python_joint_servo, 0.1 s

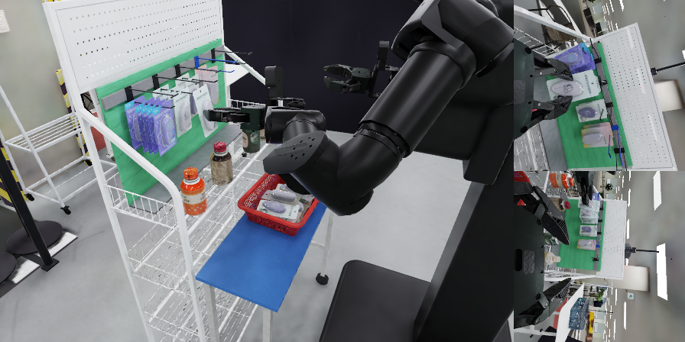R joints 57 -1 -7 -141 -3 -10 11, 340 -233 278, 99 15 7, 14 -99 9, 89. L joints -31 50 -67 -123 45 14 64, 539 130 246, 100 -2 -9, -4 -97 -26, 38. Camera 50 872 618, 36 -76 -54, -91 -42 0
right.servo_j([1.000, -0.020, -0.123, -2.468, -0.054, -0.180, 0.194])
right.gripper.move(0.089)
left.servo_j([-0.546, 0.869, -1.169, -2.155, 0.793, 0.253, 1.121])
left.gripper.move(0.038)

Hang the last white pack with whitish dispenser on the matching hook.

left.servo_j([-0.549, 0.861, -1.168, -2.137, 0.792, 0.249, 1.110])
left.gripper.move(0.023)
